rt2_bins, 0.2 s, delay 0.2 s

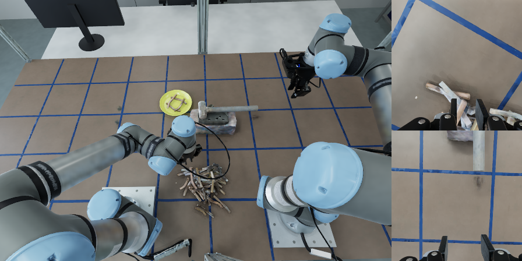R 438 -351 286, 1 3 -100, 100 6 1, 42. L 211 95 105, 0 0 -100, 45 -89 0, 25. Camera -130 40 975, 49 2 -87, -1 -100 -3

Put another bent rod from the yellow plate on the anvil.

0 128 128 128 128 128 128 132 172 138 129 128 128 185 171
